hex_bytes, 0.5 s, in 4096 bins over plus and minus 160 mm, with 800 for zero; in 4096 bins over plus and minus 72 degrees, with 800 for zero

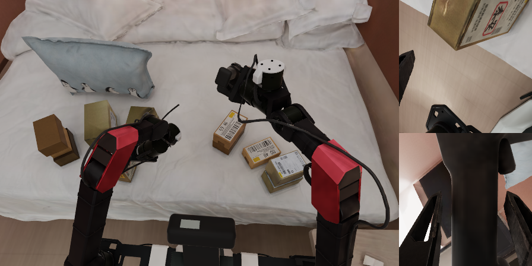R 82 488 499, -45 27 85, -40 79 -47, 44. L -252 738 345, -63 77 12, 77 60 22, 100. Camera 919, -2 85 52, 100 2 0

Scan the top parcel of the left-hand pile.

800800800800800800FFF8047FF7FA800804EAA002
